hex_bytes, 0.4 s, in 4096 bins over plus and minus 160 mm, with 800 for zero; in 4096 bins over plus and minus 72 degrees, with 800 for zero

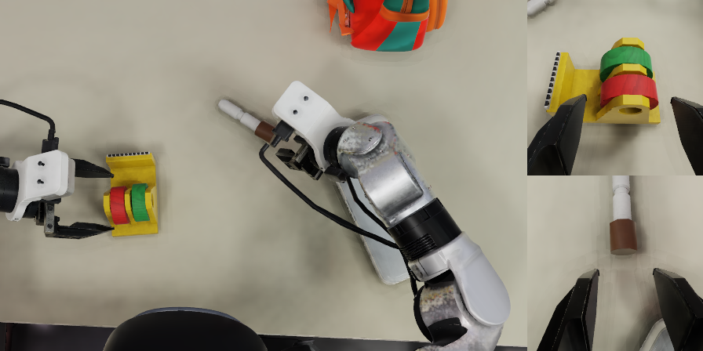R 34 883 299, -53 76 37, 58 1 81, 36. L -188 862 219, 84 54 2, 5 -4 -100, 58. Camera 913, 0 96 28, 100 0 0

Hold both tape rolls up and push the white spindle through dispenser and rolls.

80A7FD8007FE7FB8038AC7FF7FD8007FE7FA802460
